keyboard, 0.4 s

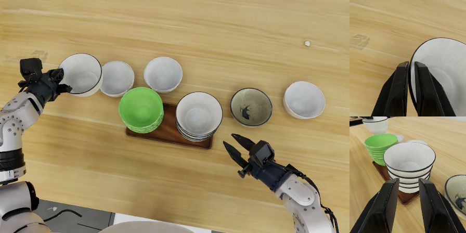R 128 547 127, -63 33 71, 75 2 66, 23. L -297 561 312, 8 53 85, 98 -19 3, 7. Camera 693, 0 95 32, 100 0 0

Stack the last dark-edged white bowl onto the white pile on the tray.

L> d41 r19 s8 e7 x7
